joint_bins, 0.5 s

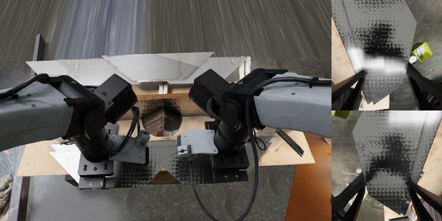R joints 37 102 62 -53 -4 -54, 220 -128 23, -9 1 -100, 100 2 -9, 90. L joints -38 101 60 -52 3 50, 214 129 23, -8 -1 -100, -100 -2 8, 91. Camera 58 6 547, 49 -2 -87, -3 -100 1

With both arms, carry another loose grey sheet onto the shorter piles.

137 113 108 148 139 138 254 118 114 109 146 116 118 255
